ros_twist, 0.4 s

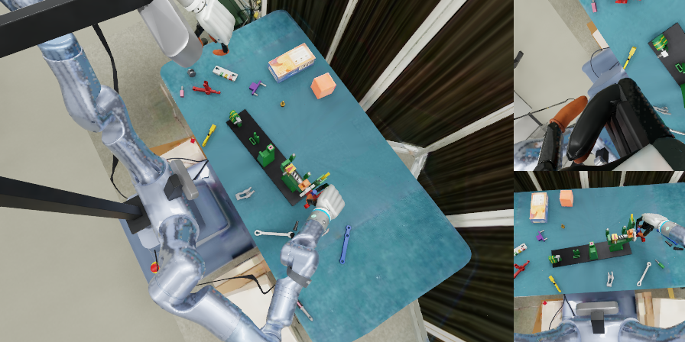R 429 -206 179, -17 76 -62, 99 12 -12, 13, tips -34 96 109, -57 110 137, -43 77 79, -57 76 66, -73 78 56. L 334 306 402, -52 0 -86, 70 -57 -43, 30, tips 13 93 120, 35 125 142, 30 83 80, 44 81 69, 59 84 56. Camera 197 -224 1051, 12 20 -97, 87 -50 0

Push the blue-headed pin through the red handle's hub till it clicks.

right_twist: {linear: {x: -0.001, y: -0.001, z: -0.006}, angular: {x: 0.00, y: 0.00, z: 0.00}}
right_gripper: {position: 0.000}
right_thumb: {thumb_x: 0.000, thumb_y: 0.000, thumb_z: 0.000}
right_index: {index_x: 0.000, index_y: 0.000, index_z: 0.000}
right_middle: {middle_x: 0.000, middle_y: 0.000, middle_z: 0.000}
right_ring: {ring_x: 0.000, ring_y: 0.000, ring_z: 0.000}
right_little: {little_x: 0.000, little_y: 0.000, little_z: 0.000}
left_twist: {linear: {x: 0.000, y: 0.000, z: 0.000}, angular: {x: 0.00, y: 0.00, z: 0.00}}
left_gripper: {position: 0.033}
left_thumb: {thumb_x: 0.000, thumb_y: 0.000, thumb_z: 0.000}
left_index: {index_x: 0.000, index_y: 0.000, index_z: 0.000}
left_middle: {middle_x: 0.000, middle_y: 0.000, middle_z: 0.000}
left_ring: {ring_x: 0.000, ring_y: 0.000, ring_z: 0.000}
left_little: {little_x: 0.000, little_y: 0.000, little_z: 0.000}
